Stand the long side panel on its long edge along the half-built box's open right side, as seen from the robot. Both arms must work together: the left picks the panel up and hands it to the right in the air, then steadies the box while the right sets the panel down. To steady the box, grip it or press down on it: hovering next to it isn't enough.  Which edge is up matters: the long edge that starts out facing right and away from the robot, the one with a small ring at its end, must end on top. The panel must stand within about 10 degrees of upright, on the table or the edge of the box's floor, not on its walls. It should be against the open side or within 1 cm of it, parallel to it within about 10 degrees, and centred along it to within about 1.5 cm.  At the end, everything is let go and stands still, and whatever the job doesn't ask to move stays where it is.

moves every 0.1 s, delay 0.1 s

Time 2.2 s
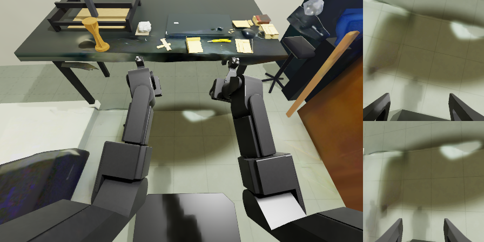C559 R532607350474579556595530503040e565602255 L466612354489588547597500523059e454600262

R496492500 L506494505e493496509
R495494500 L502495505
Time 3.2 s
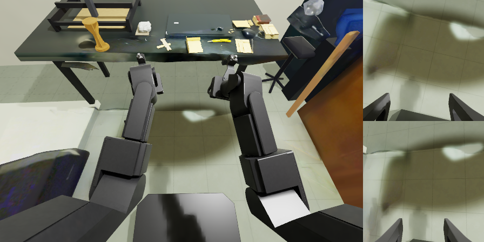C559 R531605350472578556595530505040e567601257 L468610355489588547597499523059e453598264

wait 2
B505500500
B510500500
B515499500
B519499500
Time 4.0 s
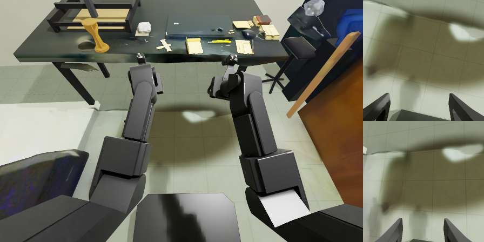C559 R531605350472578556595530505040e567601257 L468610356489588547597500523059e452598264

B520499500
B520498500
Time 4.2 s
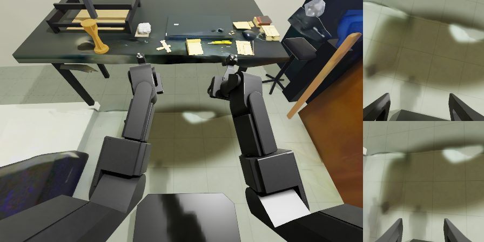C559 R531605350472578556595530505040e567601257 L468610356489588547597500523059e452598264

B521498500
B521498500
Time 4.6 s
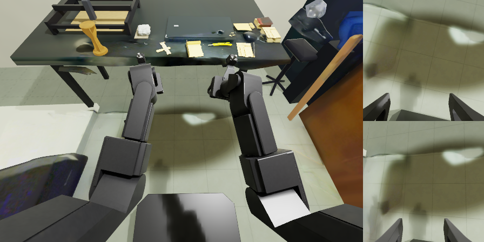C559 R531605350472578556595530505040e567601257 L468610356489588547597500523059e452598264

B521498500
B520498500
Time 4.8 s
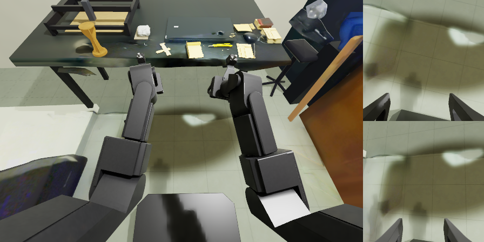C559 R531605350472578556595530505040e567601257 L468610356489588547597500523059e452598264

B520498500
B520498500
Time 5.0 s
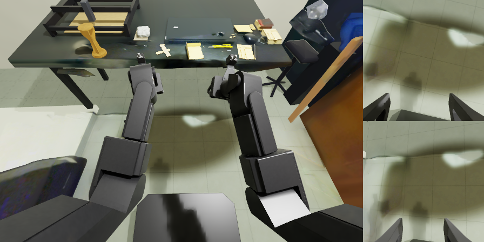C559 R531605350472578556595530505040e567601257 L468610356489588547597500523059e452598264

B520498500
B521498500
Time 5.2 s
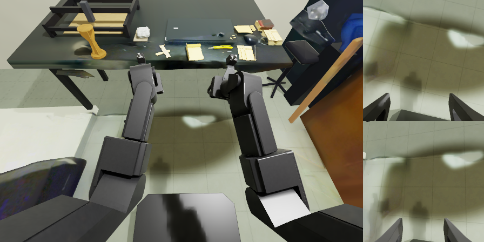C559 R531605350472578556595530505040e567601257 L468610356489588547597500523059e452598264

B521498500
B521498500
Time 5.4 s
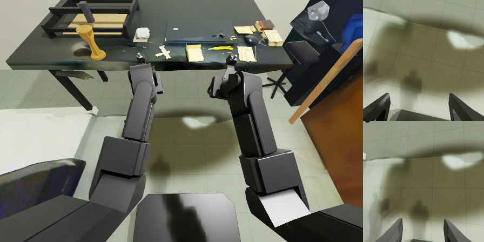C559 R531605350472578556595530505040e567601257 L468610356489588547597500523059e452598264

B521498500
B521498500
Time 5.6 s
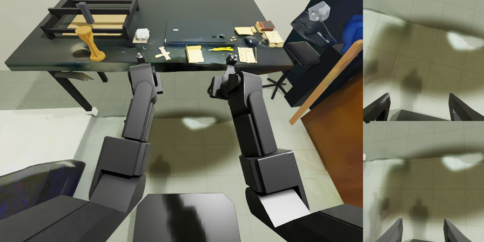C559 R531605350472578556595530505040e567601257 L468610356489588547597500523059e452598264

B520498500
B520498500
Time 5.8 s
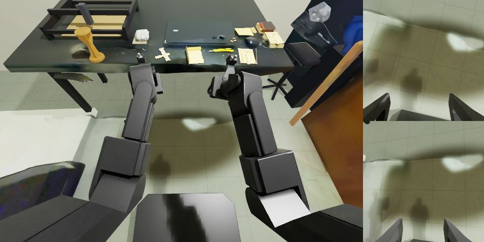C559 R531605350472578556595530505040e567601257 L468610356489588547597500523059e452598264

B520498500
B520498500
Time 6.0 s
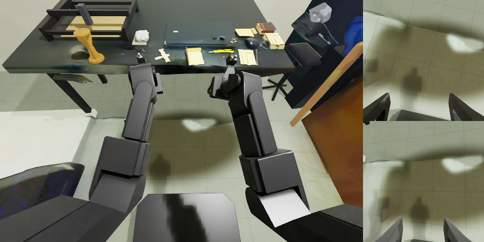C559 R531605350472578556595530505040e567601257 L468610356489588547597500523059e452598264

B521498500
B521498500
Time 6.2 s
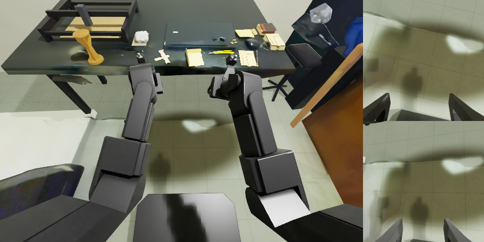C559 R531605350472578556595530505040e567601257 L468610356489588547597500523059e452598264

B521499500
B521499500
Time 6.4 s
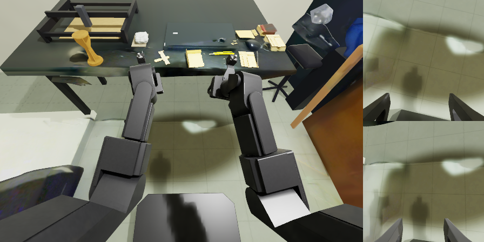C559 R531605350472578556595530505040e567601257 L468610356489588547597500523059e452598264

B521499500
B520498500
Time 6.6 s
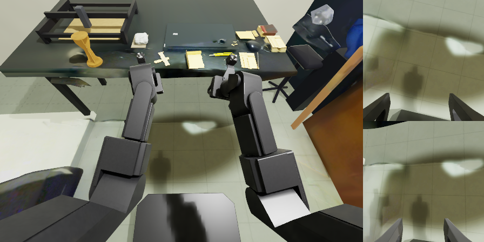C559 R531605350472578556595530505040e567601257 L468610356489588547597500523059e452598264

B520498500
B520498500
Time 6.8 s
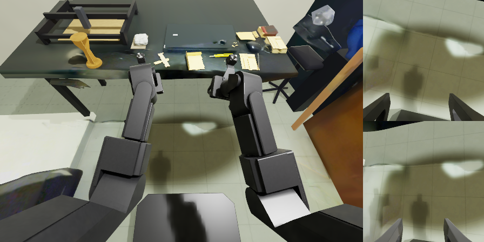C559 R531605350472578556595530505040e567601257 L468610356489588547597500523059e452598264

B520498500
B521498500
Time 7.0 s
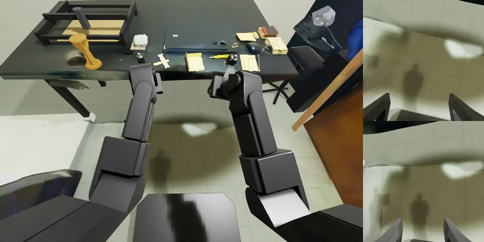C559 R531605350472578556595530505040e567601257 L468610356489588547597500523059e452598264

B521498500
B521498500
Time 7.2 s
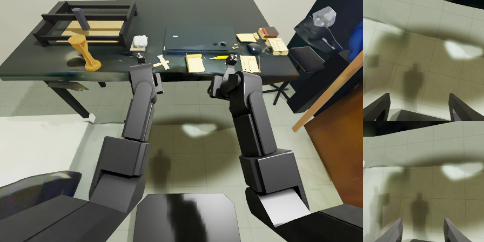C559 R531605350472578556595530505040e567601257 L468610356489588547597500523059e452598264

B521498500
B521498500
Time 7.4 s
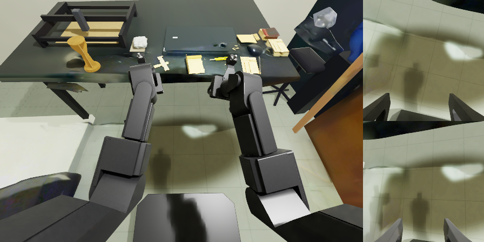C559 R531605350472578556595530505040e567601257 L468610356489588547597500523059e452598264

B520498500
B520498500
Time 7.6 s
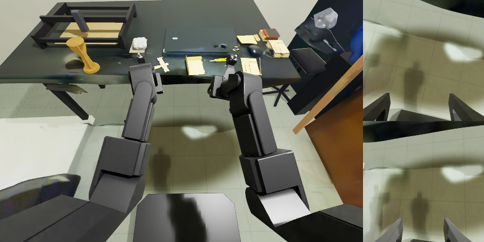C559 R531605350472578556595530505040e567601257 L468610356489588547597500523059e452598264

B520498500
B520498500
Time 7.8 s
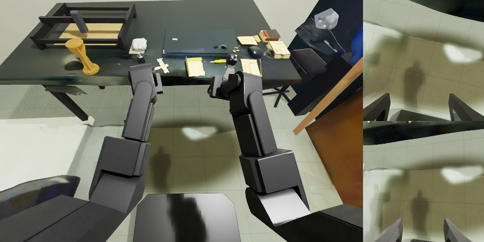C559 R531605350472578556595530505040e567601257 L468610356489588547597500523059e452598264

B521498500
B521498500
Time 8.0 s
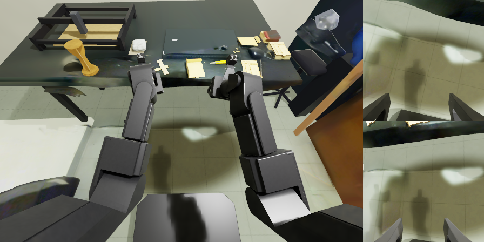C559 R531605350472578556595530505040e567601257 L468610356489588547597500523059e452598264

B521498500
B521498500
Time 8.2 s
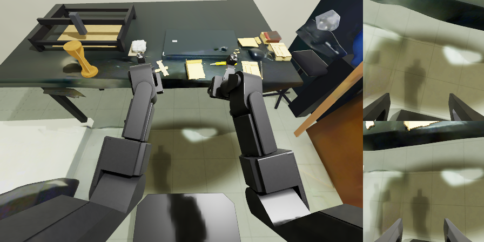C559 R531605350472578556595530505040e567601257 L468610356489588547597500523059e452598264

B521498500
B521498500
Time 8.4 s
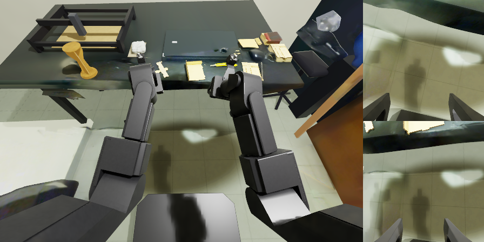C559 R531605350472578556595530505040e567601257 L468610356489588547597500523059e452598264

B520499500
B520499500
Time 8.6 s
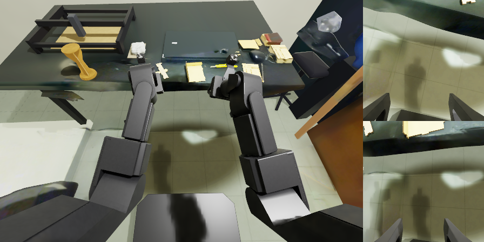C559 R531605350472578556595530505040e567601257 L468610356489588547597500523059e452598264

B520498500
B520498500
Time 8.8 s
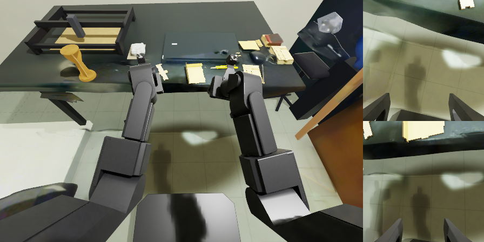C559 R531605350472578556595530505040e567601257 L468610356489588547597500523059e452598264

B521498500
B521498500
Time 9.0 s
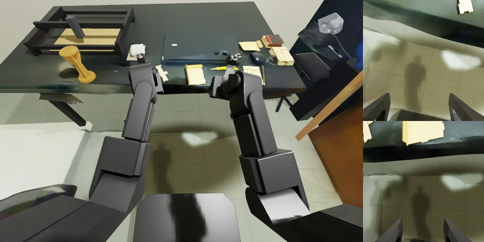C559 R531605350472578556595530505040e567601257 L468610356489588547597500523059e452598264

B521498500
B521498500
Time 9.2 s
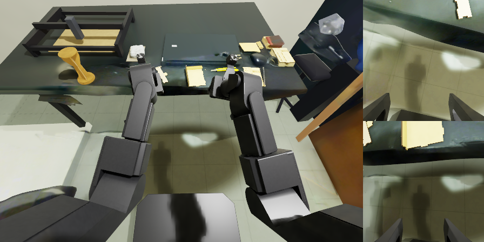C559 R531605350472578556595530505040e567601257 L468610356489588547597500523059e452598264

B521498500
B520498500
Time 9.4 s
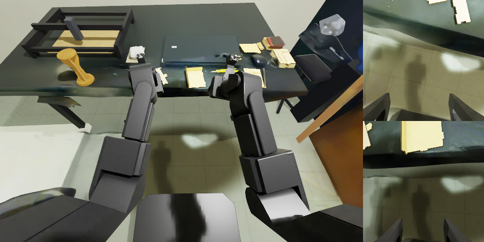C559 R531605350472578556595530505040e567601257 L468610356489588547597500523059e452598264

B520498500
B520498500
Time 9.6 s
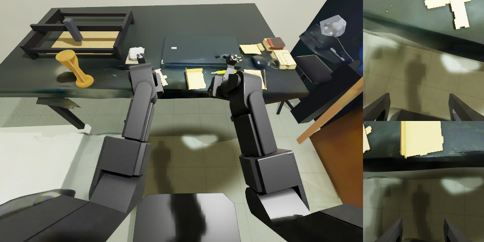C559 R531605350472578556595530505040e567601257 L468610356489588547597500523059e452598264

B520498500
B521498500
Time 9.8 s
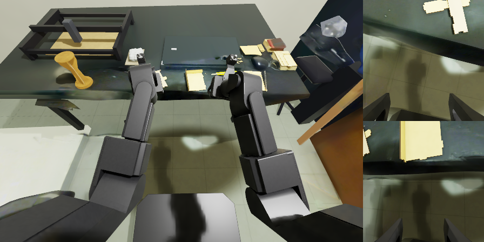C559 R531605350472578556595530505040e567601257 L468610356489588547597500523059e452598264

B521498500
B521499500
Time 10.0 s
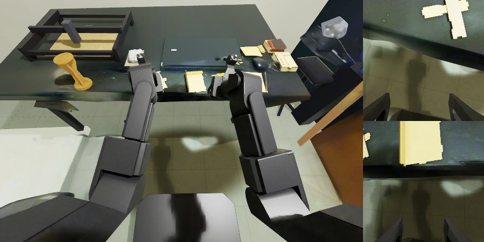C559 R531605350472578556595530505040e567601257 L468610356489588547597500523059e452598264

B521499500
B520498500
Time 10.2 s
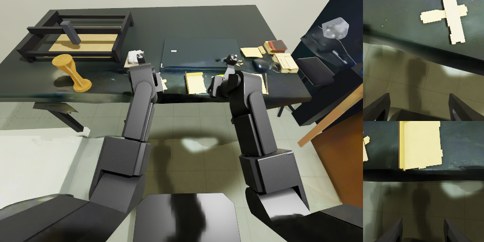C559 R531605350472578556595530505040e567601257 L468610356489588547597500523059e452598264

B520498500
B520498500
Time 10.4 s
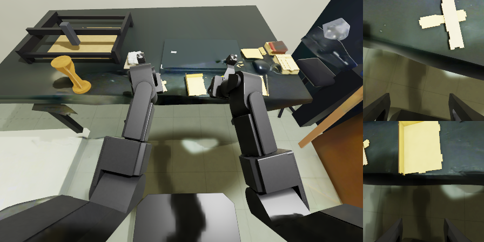C559 R531605350472578556595530505040e567601257 L468610356489588547597500523059e452598264

B521498500
B521498500
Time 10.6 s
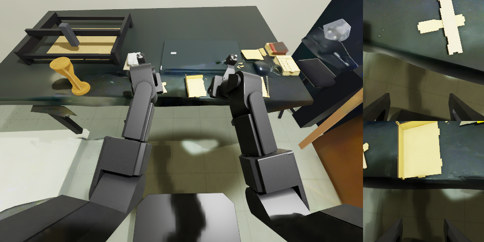C559 R531605350472578556595530505040e567601257 L468610356489588547597500523059e452598264

B521498500
B521498500
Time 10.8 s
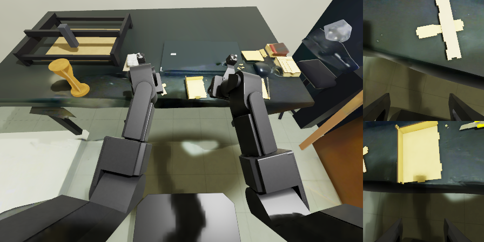C559 R531605350472578556595530505040e567601257 L468610356489588547597500523059e452598264

B521498500
B520498500
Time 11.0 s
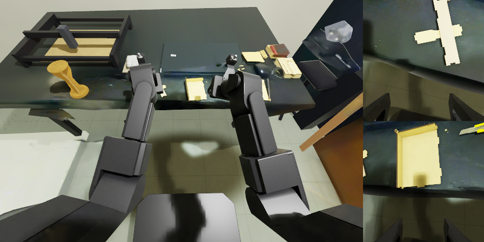C559 R531605350472578556595530505040e567601257 L468610356489588547597500523059e452598264

B520498500
B520498500
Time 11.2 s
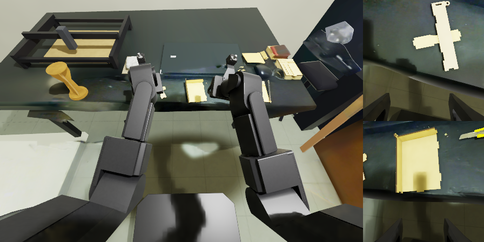C559 R531605350472578556595530505040e567601257 L468610356489588547597500523059e452598264

B520498500
B521498500
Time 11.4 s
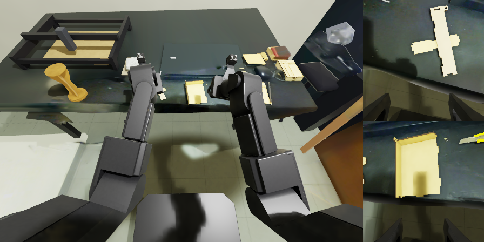C559 R531605350472578556595530505040e567601257 L468610356489588547597500523059e452598264

B521499500
B521499500
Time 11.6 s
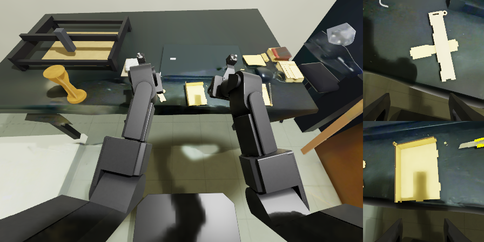C559 R531605350472578556595530505040e567601257 L468610356489588547597500523059e452598264

B521499500
B521498500
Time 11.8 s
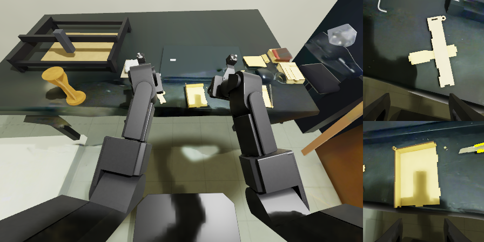C559 R531605350472578556595530505040e567601257 L468610356489588547597500523059e452598264

B520498500
B520498500
